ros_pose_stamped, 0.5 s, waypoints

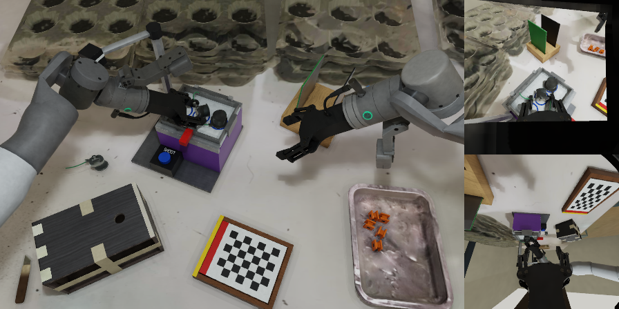R 472 -90 220, 18 65 -74, -96 26 -1, 71. L 601 88 135, 26 -71 -65, -94 -34 0, 47. Camera 125 21 752, 51 -1 -86, -3 -100 0
right_pose: {position: {x: 0.4717, y: -0.0899, z: 0.2199}, orientation: {x: -0.568, y: 0.740, z: 0.216, w: 0.288}}
right_gripper: {position: 0.0713}
left_pose: {position: {x: 0.6010, y: 0.0875, z: 0.1352}, orientation: {x: 0.743, y: -0.524, z: 0.341, w: 0.239}}
left_gripper: {position: 0.0471}

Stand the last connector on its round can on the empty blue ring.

right_pose: {position: {x: 0.4716, y: -0.0899, z: 0.2199}, orientation: {x: -0.568, y: 0.740, z: 0.217, w: 0.288}}
right_gripper: {position: 0.0720}
left_pose: {position: {x: 0.5987, y: 0.0934, z: 0.1517}, orientation: {x: 0.743, y: -0.525, z: 0.340, w: 0.240}}
left_gripper: {position: 0.0442}
